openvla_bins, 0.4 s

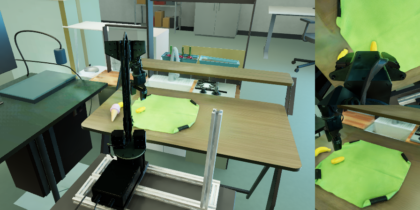R -81 -43 1007, 3 84 54, 68 38 -62, 56. Camera 528, 0 -87 -49

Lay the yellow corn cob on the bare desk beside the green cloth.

129 128 128 128 128 128 255
